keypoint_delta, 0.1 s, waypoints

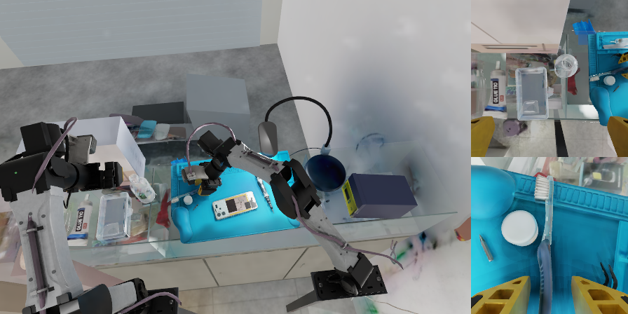R -153 887 434, -57 78 -24, -38 0 92, 33. L -374 610 330, -6 89 45, 99 1 12, 94. Camera 909, -2 84 54, 100 2 0

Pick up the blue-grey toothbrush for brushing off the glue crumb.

R499511498504502503507503495 L500500500
